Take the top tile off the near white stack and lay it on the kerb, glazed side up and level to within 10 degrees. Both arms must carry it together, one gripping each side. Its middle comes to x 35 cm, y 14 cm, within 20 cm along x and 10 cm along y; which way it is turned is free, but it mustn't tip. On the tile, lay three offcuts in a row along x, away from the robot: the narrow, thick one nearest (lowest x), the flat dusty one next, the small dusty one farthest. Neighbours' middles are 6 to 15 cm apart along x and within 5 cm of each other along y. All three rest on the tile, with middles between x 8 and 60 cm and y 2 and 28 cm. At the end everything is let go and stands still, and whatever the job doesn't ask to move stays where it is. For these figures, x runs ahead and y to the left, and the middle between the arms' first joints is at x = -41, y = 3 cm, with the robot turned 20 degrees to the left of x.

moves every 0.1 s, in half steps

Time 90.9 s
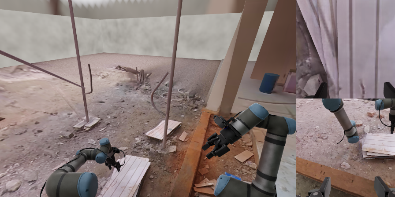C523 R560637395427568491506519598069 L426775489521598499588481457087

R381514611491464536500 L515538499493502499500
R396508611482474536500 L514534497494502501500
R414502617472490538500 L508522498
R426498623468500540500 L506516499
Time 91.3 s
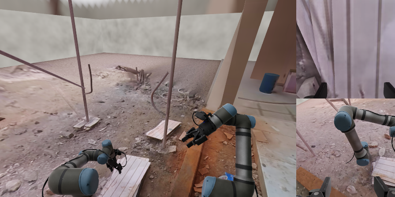C523 R543638413418551474487527595068 L428780489520598495588480457087

R439506641464512540494 L502506499
R444514650464518540494 L502504499
R456518621472520529493
R468516591481516520500
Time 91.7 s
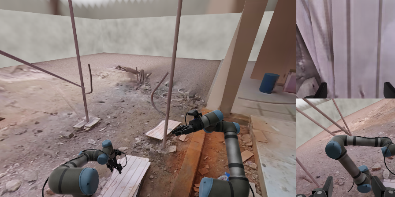C523 R532641440406522475488546588061 L428781489520598495588480457087

R486510545491508509500
R494506519497502504500
hold
hold
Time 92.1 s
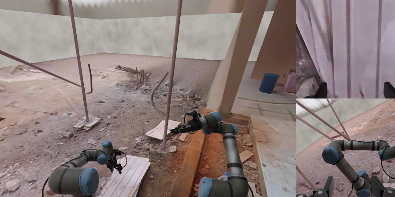C523 R531642444405519477488547587061 L428781489520598495588480457087

hold
hold
R491504518493504503500 L500512500
R482508536488508508500 L502524499
R460524573476518514500 L504542498
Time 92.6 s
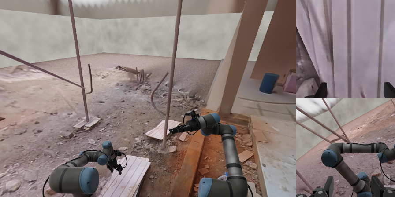C523 R529643449403515479490552585061 L429784488520598495588480457087

R445536593468522516500 L504548500
R430568616455530517500 L504544500
R425588621451534517500 L503532501
R424616614450536511500 L507518497
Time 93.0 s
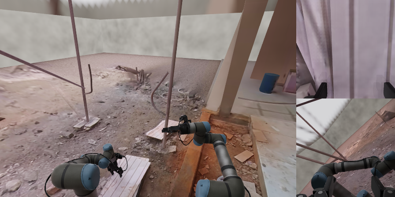C523 R517656469400501495498573569061 L429791488520598495588480457087

R428622599454534507500 L511512495
R436626578459530502500 L519506493
R441628566462528500500 L522502491
R442626546467524496500 L526498490
